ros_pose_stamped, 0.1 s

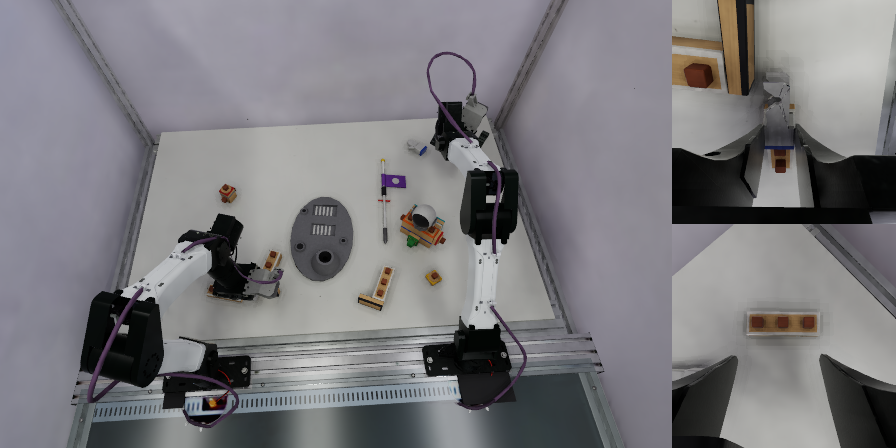R 595 -397 68, 60 -54 -59, -67 -74 0, 87. L 187 241 37, -6 -25 -97, -97 24 0, 30. Camera -179 4 974, 50 -2 -86, -6 -100 -1
right_pose: {position: {x: 0.5945, y: -0.3971, z: 0.0680}, orientation: {x: 0.831, y: -0.322, z: 0.425, w: 0.162}}
right_gripper: {position: 0.0866}
left_pose: {position: {x: 0.1874, y: 0.2406, z: 0.0369}, orientation: {x: 0.609, y: -0.782, z: 0.081, w: 0.102}}
left_gripper: {position: 0.0298}

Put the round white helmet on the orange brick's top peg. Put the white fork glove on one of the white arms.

right_pose: {position: {x: 0.5945, y: -0.3971, z: 0.0681}, orientation: {x: 0.831, y: -0.321, z: 0.424, w: 0.161}}
right_gripper: {position: 0.0940}
left_pose: {position: {x: 0.1838, y: 0.2423, z: 0.0366}, orientation: {x: 0.607, y: -0.784, z: 0.075, w: 0.107}}
left_gripper: {position: 0.0503}
